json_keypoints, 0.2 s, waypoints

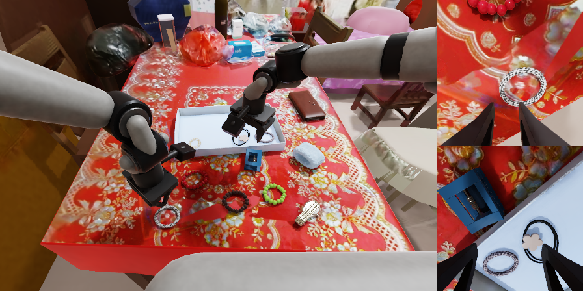R 518 -26 71, 0 1 -100, 61 79 1, 63. L 318 197 55, 1 -1 -100, -67 -75 0, 24. Base. Camera 64 60 493, 70 0 -72, 0 -100 -1
{"right": {"points": [518.3, -27.6, 190.9, 493.2, -59.4, 70.5, 543.8, 6.5, 71.2]}, "left": {"points": [317.3, 198.0, 175.3, 303.8, 180.7, 55.3, 332.9, 213.4, 55.3]}, "base": [0.0, 0.0, 0.000]}

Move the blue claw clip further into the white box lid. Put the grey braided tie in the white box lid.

{"right": {"points": [493.9, -31.9, 188.2, 476.3, -69.5, 68.1, 511.4, 6.4, 68.3]}, "left": {"points": [317.4, 198.3, 175.0, 303.0, 180.8, 55.0, 332.8, 214.2, 54.9]}}
